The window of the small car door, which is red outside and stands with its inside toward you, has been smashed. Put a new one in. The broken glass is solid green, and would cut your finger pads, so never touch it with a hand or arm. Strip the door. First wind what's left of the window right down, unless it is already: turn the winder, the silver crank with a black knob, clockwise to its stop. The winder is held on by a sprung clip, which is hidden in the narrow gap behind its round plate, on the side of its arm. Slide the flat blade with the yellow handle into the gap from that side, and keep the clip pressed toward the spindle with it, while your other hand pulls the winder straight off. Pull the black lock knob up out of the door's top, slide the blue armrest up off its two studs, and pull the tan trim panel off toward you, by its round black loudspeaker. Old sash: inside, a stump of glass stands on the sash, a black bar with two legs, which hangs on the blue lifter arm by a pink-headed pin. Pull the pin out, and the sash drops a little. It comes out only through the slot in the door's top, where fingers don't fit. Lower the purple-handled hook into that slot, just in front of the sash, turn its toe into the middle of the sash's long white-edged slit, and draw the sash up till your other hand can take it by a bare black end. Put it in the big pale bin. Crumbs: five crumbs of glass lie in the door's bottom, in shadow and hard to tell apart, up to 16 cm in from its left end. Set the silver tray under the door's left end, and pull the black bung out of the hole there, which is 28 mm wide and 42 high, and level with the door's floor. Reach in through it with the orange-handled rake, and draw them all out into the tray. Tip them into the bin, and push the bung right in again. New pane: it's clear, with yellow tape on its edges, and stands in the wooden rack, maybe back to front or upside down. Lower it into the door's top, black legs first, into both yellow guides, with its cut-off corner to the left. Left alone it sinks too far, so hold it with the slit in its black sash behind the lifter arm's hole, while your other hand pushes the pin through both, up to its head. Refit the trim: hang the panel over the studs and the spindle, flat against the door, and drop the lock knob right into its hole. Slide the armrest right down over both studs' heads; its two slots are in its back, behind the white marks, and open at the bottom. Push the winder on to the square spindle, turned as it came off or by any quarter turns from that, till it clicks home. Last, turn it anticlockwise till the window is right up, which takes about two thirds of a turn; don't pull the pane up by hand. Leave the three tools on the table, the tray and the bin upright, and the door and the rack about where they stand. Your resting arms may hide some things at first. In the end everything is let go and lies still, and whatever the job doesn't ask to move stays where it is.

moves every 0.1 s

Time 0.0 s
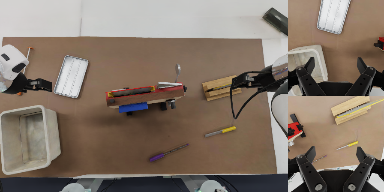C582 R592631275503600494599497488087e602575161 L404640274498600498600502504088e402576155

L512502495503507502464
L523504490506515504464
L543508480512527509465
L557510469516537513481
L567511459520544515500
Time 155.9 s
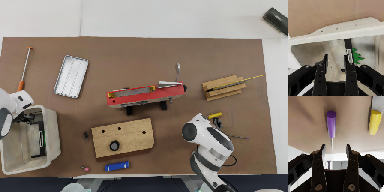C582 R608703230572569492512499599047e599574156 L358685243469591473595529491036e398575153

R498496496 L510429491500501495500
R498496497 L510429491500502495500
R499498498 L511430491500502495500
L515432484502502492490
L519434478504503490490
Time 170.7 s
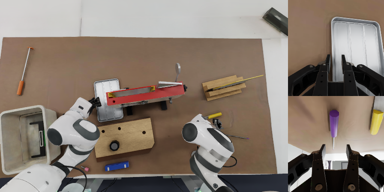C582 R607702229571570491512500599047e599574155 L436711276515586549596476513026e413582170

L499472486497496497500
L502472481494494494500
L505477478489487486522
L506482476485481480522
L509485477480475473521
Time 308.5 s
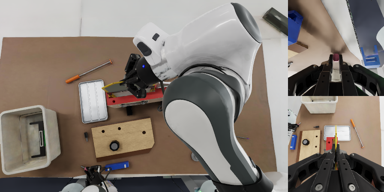C582 R484615277440579491484499599004e581587179 L426714180434571526463500407015e405576118

L500492498
L500484498
L500472499
L499461500
L499456501
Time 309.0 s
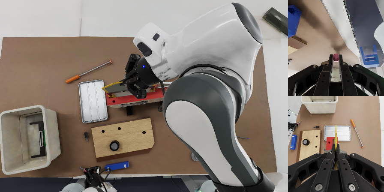C582 R484615277440579491484499599004e581587179 L426712179434571525463499407015e402576117

L501455502
L501464501
L500474500
L500483499
L499488497
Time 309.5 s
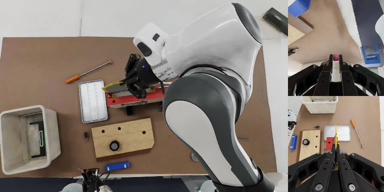C582 R484615277440579491484499599004e581587179 L427703180435571528462502407015e394579109

L498490496
L498490496
L499490498
L500491500
L501494501
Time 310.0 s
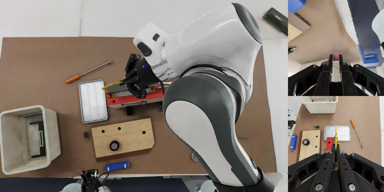C582 R484615277440579491484499599004e581587179 L426701179435571526463500407015e392580107

L501497501
hold
hold
L500502500
L500502500
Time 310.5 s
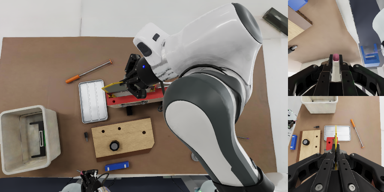C582 R484615277440579491484499599004e581587179 L427700179435571526463500407015e391581105

L499502500
L499502500
L499502500
L499502500
L500502500
L500502499
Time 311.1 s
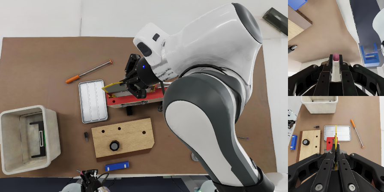C582 R484615277440579491484499599004e581587179 L426700179435571526463500407015e392581105

L500502499
L501502499
Le502497506
hold
hold
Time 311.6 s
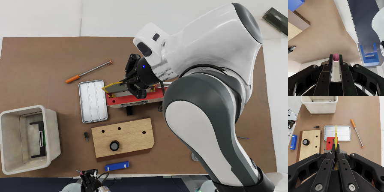C582 R484615277440579491484499599004e581587179 L426701179434571525463499407015e392580106

L502500501
L502499501
L502499501
L502499501
hold
hold
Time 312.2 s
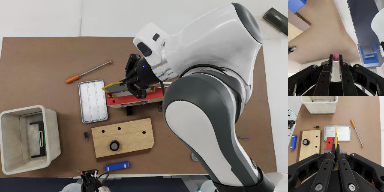C582 R484615277440579491484499599004e581587179 L427701179435572525463499407015e392580106

hold
L499500502
L499500502
hold
hold
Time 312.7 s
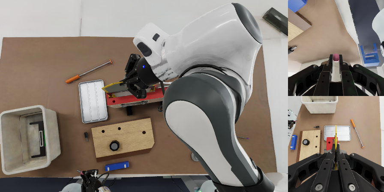C582 R484615277440579491484499599004e581587179 L426701179435571526463500407015e392580107

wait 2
R500504500
R500509500
R500513500501500500495
R500517500
R500520499
R501521498
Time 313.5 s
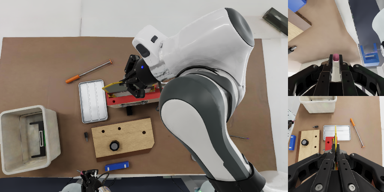C582 R483619277440579492486499599004e580587179 L426701179435571526463500407015e392580107

R503524497
R503526496
R504527496
R504527495502498500495
R505529495502498500495
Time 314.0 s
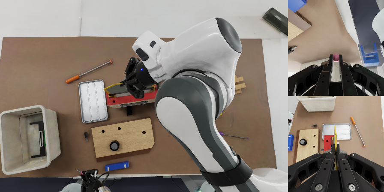C582 R483625278440579492486500599004e581587178 L426701179435571526463500407015e392580107

R504536495502498500495
R503541495502498499495
R503545495502498499495
R502549496502498499495
R502551496502498498495
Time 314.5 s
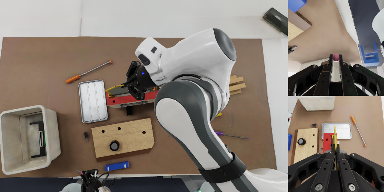C582 R483631277438578492487499599004e581586177 L426701179435571526463500407015e392580107

R502552497502498498495
R502550497502497498495
R503542497502497499495
R503534497502497500495
R503526497
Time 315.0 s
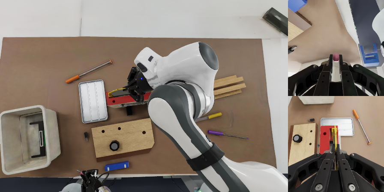C582 R483645277440579492486499599004e581586177 L426701179435571526463500407015e392580107

R503522497
R503518497
R503516497
R503515497
R502515497
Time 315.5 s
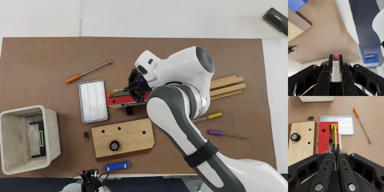C582 R483650277440579492486499599004e580586177 L426701179435571526463500407015e392580107

R502513497
R502510497
R502507497
R502506497
R502506497
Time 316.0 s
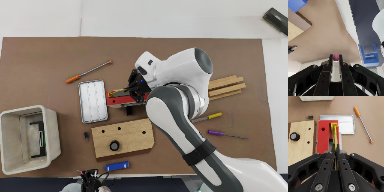C582 R483652277440580492486499599004e580586177 L426701179435571526463500407015e392580107

R502505498
R502502498
R502499498
R502497499
R502497499
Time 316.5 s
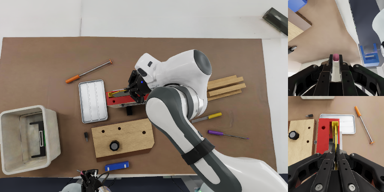C582 R483654277440579492484498599004e580586177 L426701179435571526463500407015e392580107

R502497499
R502497499
R502497499
R502498498
R502498498
R501499498
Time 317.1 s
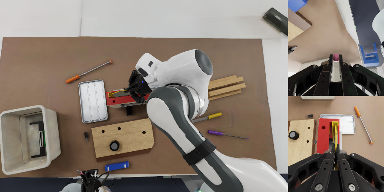C582 R483653277439579492484497599004e581586177 L426701179435571526463500407015e392580107

hold
hold
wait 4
R500501500 L509497509
L519495519
L535492534
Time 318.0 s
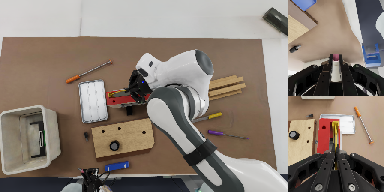C582 R484653277439579492484497599004e581586177 L429699183436571528462502408015e394579108

L549491545499500501490
L560493553501503499490
L567495556502506496490
L569497557507513492490
L569496557511518489490
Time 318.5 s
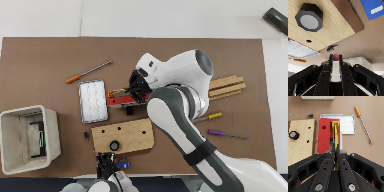C582 R484653277440579492484497599004e581586177 L450693206444572541451511413015e407575122

L567493557517524485490
L566489556520527482490
L564486556522530481490
L561486555522530481490
L554489551520528482490
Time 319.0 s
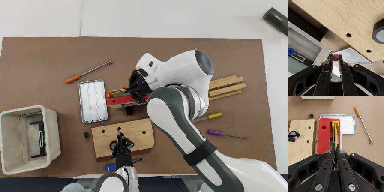C582 R484653277440579492484497599004e581586177 L474688228479565573429542443015e411575126

L538496535513520486490
L538498533511518487490
L534497527508514489490
L539495530509514488490
L541495533509515488490
